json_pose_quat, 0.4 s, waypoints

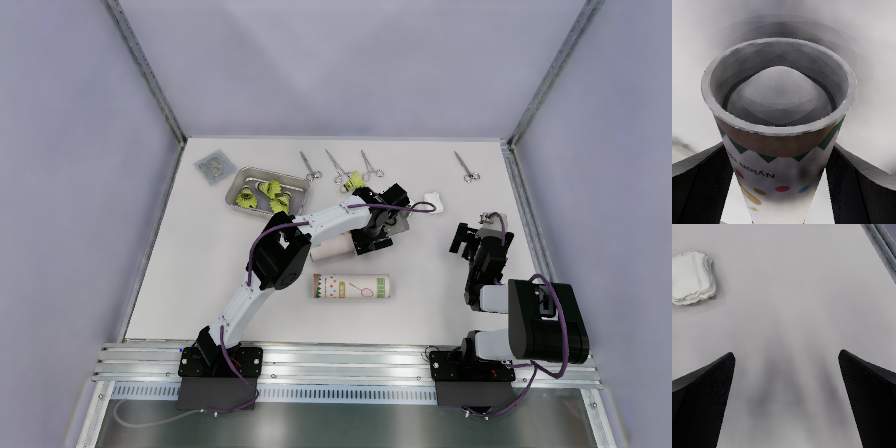R 332 -360 70, 93 -24 -29, -24 -97 4, 84. L 338 -25 39, 28 1 -96, -92 -30 -27, 65. Camera -171 16 963, 52 1 -86, 1 -100 -1
{"right": {"position": [0.332, -0.360, 0.070], "rotation": [0.086, 0.797, -0.085, 0.591], "gripper": 0.084}, "left": {"position": [0.338, -0.025, 0.039], "rotation": [0.085, -0.799, 0.584, -0.111], "gripper": 0.065}}

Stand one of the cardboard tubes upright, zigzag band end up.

{"right": {"rotation": [0.086, 0.797, -0.085, 0.592]}, "left": {"position": [0.328, -0.025, 0.088], "rotation": [0.090, -0.799, 0.586, -0.102], "gripper": 0.050}}
